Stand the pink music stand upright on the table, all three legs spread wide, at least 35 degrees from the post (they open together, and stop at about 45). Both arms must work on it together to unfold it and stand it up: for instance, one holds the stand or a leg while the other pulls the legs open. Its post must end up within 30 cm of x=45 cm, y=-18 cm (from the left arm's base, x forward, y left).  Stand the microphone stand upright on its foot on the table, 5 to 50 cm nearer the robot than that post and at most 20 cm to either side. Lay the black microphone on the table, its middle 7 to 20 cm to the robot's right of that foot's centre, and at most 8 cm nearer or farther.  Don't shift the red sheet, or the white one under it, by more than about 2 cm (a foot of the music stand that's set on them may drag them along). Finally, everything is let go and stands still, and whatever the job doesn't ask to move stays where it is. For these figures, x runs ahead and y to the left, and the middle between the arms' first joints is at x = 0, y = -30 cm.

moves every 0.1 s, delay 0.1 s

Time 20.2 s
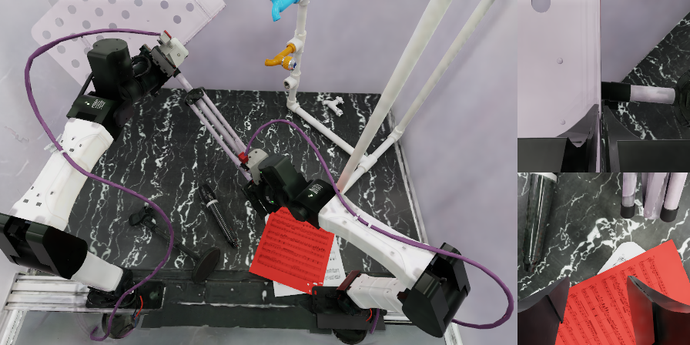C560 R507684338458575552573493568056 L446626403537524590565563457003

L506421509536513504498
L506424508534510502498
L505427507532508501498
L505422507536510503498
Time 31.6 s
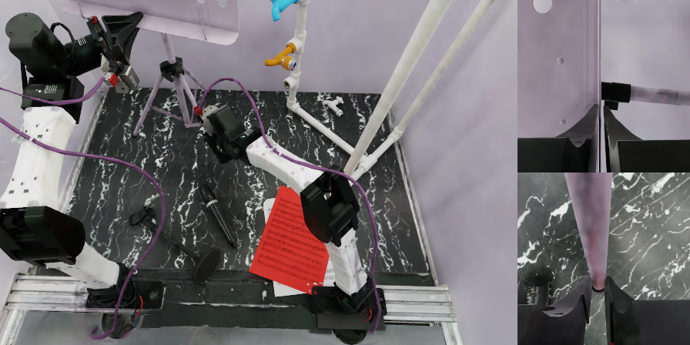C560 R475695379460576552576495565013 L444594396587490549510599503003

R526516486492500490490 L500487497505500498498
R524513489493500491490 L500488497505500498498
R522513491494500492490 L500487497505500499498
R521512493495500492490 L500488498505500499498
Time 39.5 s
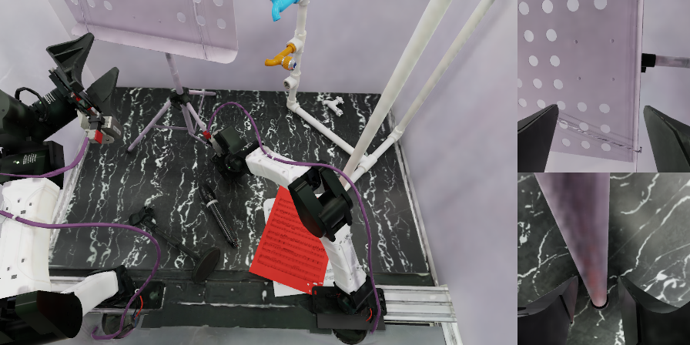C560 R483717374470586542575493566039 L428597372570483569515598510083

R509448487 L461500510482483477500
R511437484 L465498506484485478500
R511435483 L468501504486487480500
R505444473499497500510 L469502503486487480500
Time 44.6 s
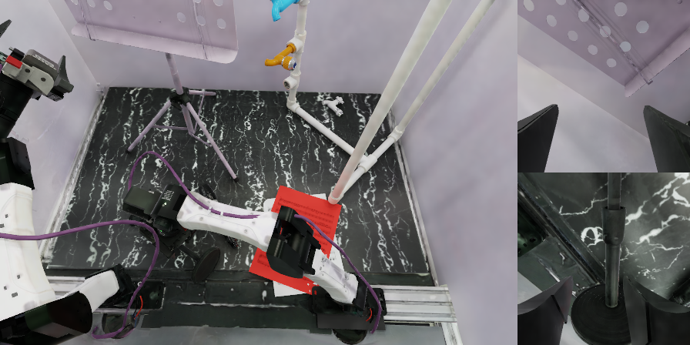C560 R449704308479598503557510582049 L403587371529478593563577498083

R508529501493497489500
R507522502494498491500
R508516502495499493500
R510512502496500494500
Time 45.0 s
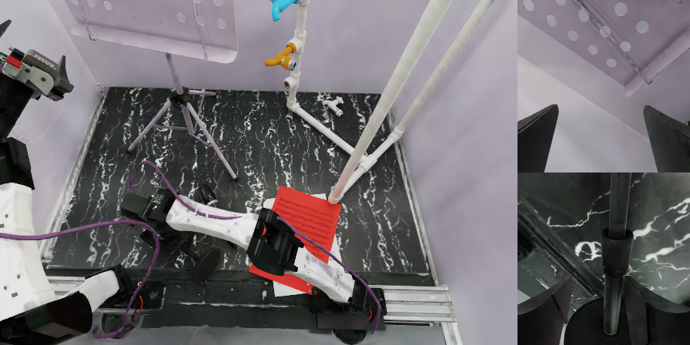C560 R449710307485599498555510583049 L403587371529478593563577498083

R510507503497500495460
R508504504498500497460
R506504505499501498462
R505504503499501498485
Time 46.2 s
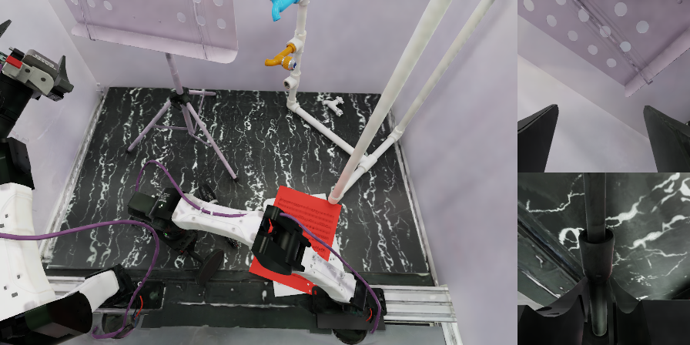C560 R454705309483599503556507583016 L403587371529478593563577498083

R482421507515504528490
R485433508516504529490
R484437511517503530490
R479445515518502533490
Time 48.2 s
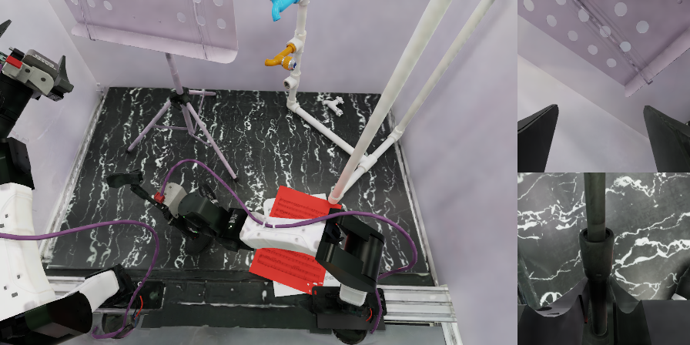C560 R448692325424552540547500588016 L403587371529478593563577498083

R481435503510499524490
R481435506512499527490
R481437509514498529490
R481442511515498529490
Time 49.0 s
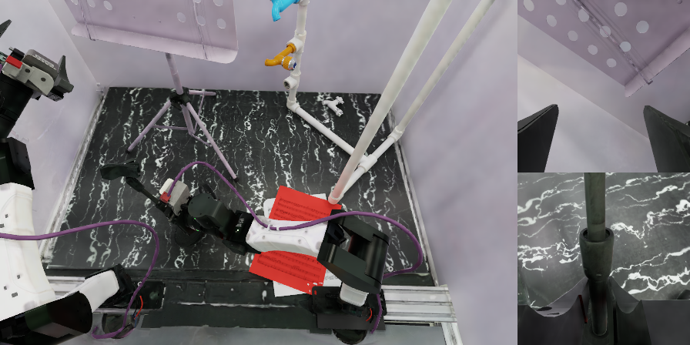C560 R444683328415530544545497589016 L403587371529478593563577498083

R485463508510498520490
R487470504508498516490
R489475502506498514490
R490477502505499512490
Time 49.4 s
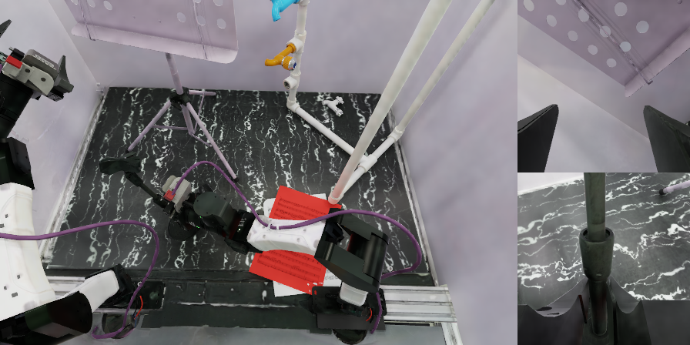C560 R443679330413519545545496589016 L403587371529478593563577498083

R490479502504499512490
R491479503504499511490
R493479502504500510490
R494478502504500509490
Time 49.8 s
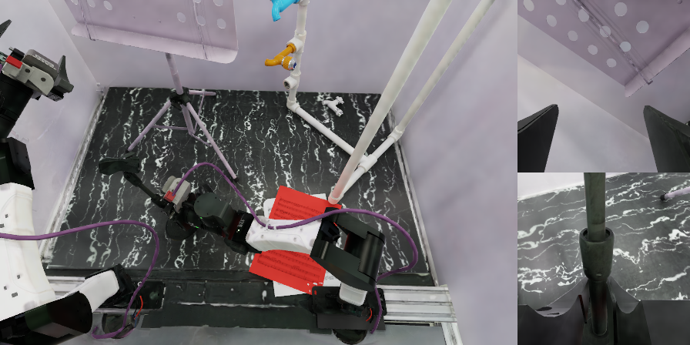C560 R441678330412516544544497590016 L403587371529478593563577498083

R496480502503500508490
R497485501502500506490
R498490501501500504490
R499494501
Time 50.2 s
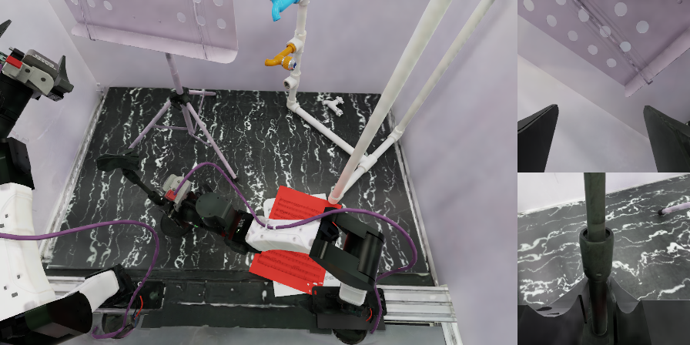C560 R440674330411509544544497590016 L403587371529478593563577498083

R500498500
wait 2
R497504503501505502490
R493508505503509505490
R488514508505515509490
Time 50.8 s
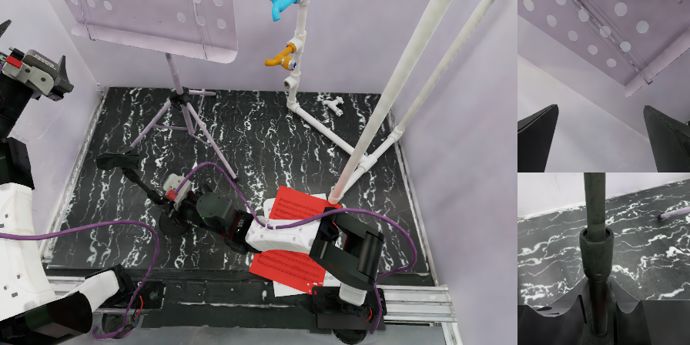C560 R440673331411506546546497589016 L403587371529478593563577498083

R486519511507519512490
R485519509508522514490
R485511510509523516490
R489507512509521516490
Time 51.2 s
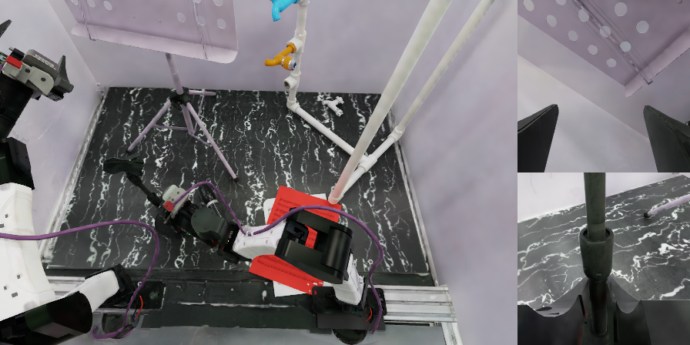C560 R436687333420499560560495580016 L403587371529478593563577498083

R491503513508517516490
R495498510507512515490
R497498506505508511490
R497499501503505508490
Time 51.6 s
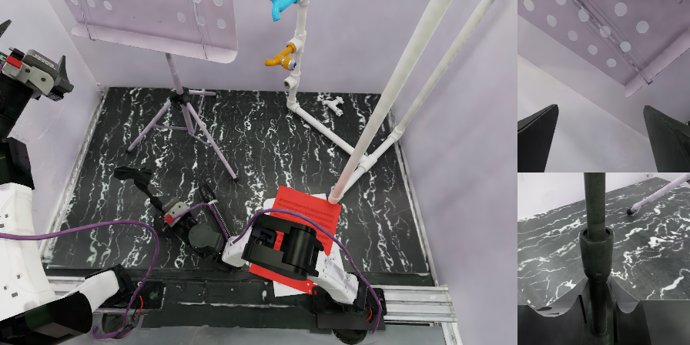C560 R435694337429488569570497571016 L403587371529478593563577498083

R496504499502503505490
R495503497502501503490
R495502496
R495501495501500500540
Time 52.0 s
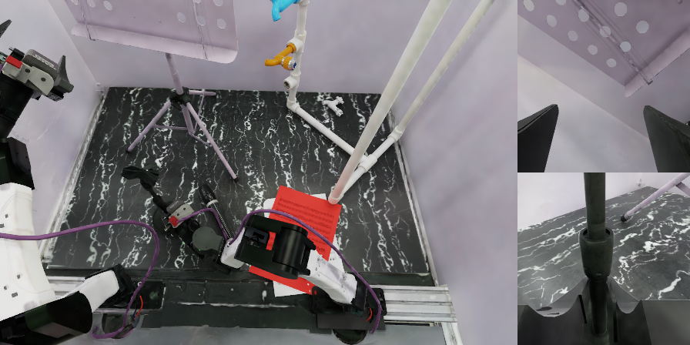C560 R435694337431483570572499570016 L403587371529478593563577498083

R494502495500500499540
R494503495500500499537
R495515495499500494500
R497523495498500491500
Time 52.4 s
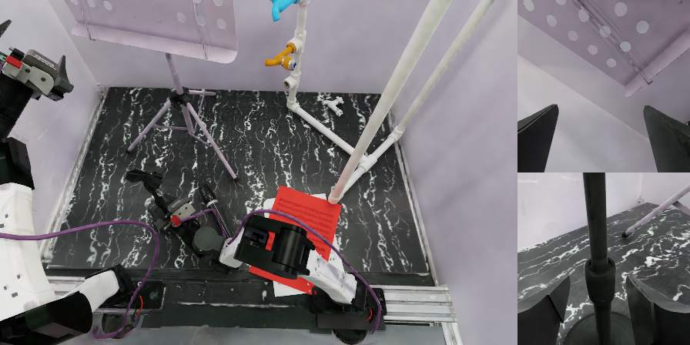C560 R434688337433475570572503570055 L403587371529478593563577498083

R498525497498500490500
R499525499497501490500
R510519492495501488500
R522512483493500488500
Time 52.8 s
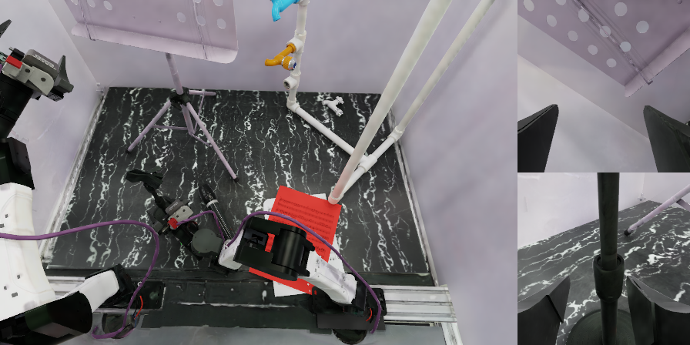C560 R434690336432478570572501570055 L403587371529478593563577498083

R533500476492499488500
R538479475492498491500
R536465479492498496500
R543463481491497495500
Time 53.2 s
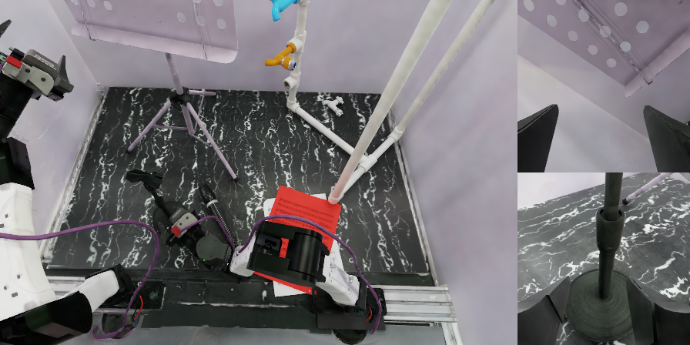C560 R443690328429492570570495571055 L403587371529478593563577498083

R550469481489495491500
R555474480488493487500
R555473479487492486500
R549483482488492486500
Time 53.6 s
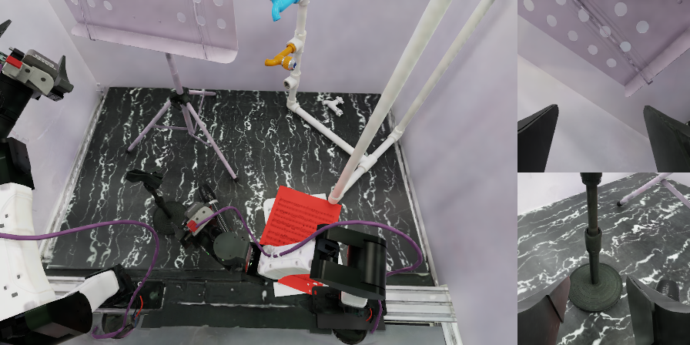C560 R457673322426500567567497574055 L403587371529478593563577498083

R544498483488492484500
R531520489490495484500
R520532494491497486500
R512533496493498489500
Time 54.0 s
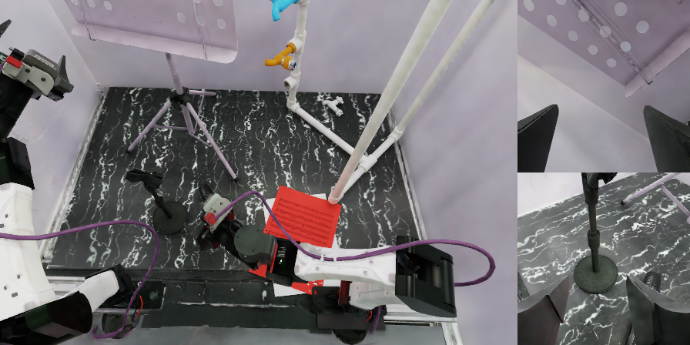C560 R466666318423509563563496578055 L403587371529478593563577498083

R509527498494499493500
R507519499495499496500
R507515500496500498500
R506511500496500499500
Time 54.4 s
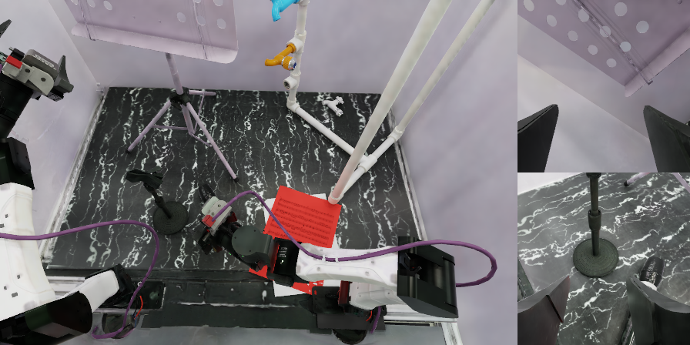C560 R467671318423516561561495579055 L403587371529478593563577499083

R503504501
R501498500
R500495500
R500495500
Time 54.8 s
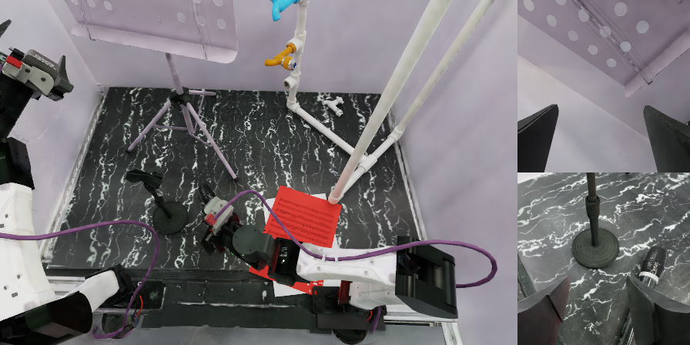C560 R468674318423518561561497579055 L403587371529478593563577499083

R500495500
R500496500
R500497500
R500498500
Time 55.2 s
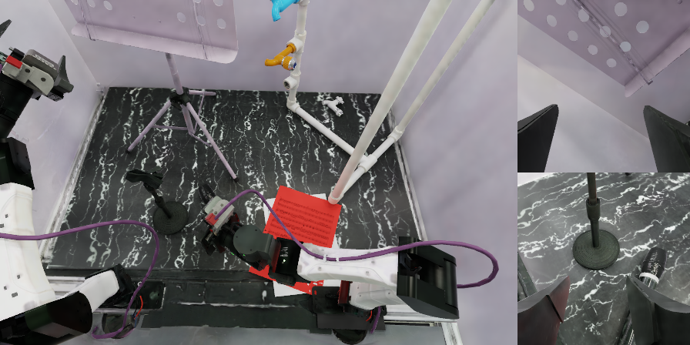C560 R468673318423518561561497579055 L403587371529478593563577499083

hold
hold
hold
hold
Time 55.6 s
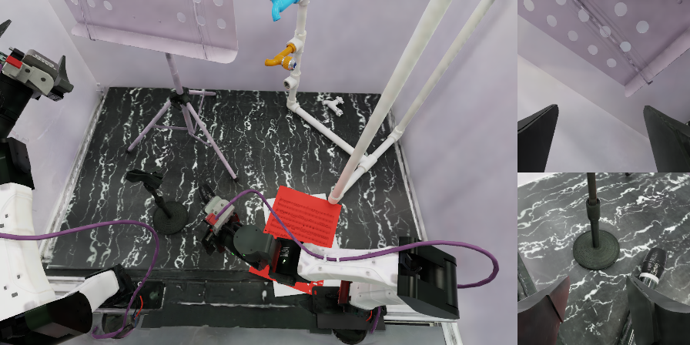C560 R468673318423517561561497579055 L403587371529478593563577499083

hold
hold
hold
hold
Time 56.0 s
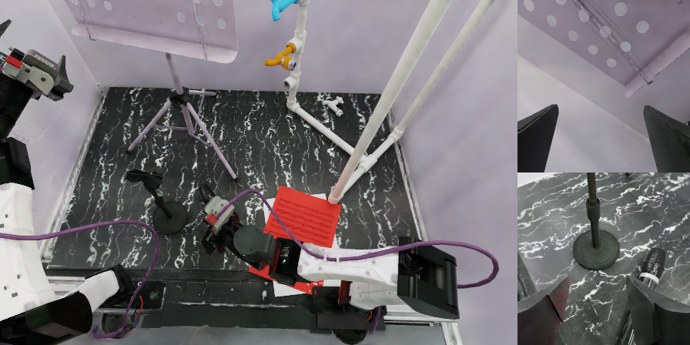C560 R468673318423517561561497579055 L404587371529478593563577499083

hold
hold
hold
hold
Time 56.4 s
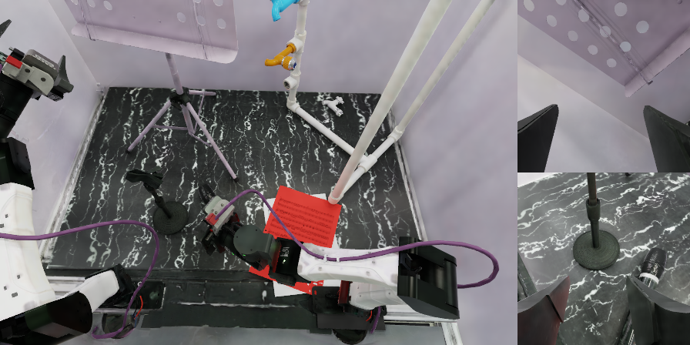C560 R468673318423517561561497579055 L404587371529478593563577499083

done
